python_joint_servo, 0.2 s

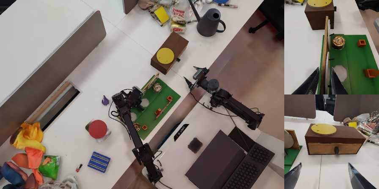R joints 5 1 2 -13 7 -5, 239 -310 118, 97 -7 -24, -4 -99 12, 88. L joints -23 114 90 -37 45 56, 384 7 130, 1 -79 -62, -100 0 -2, 22. Camera 152 249 1498, 16 -18 -97, -76 -65 0
right.servo_j([0.079, 0.017, 0.035, -0.219, 0.129, -0.090])
right.gripper.move(0.088)
left.servo_j([-0.402, 1.993, 1.575, -0.652, 0.787, 0.977])
left.gripper.move(0.022)

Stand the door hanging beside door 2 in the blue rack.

left.servo_j([-0.412, 2.005, 1.574, -0.637, 0.784, 0.962])
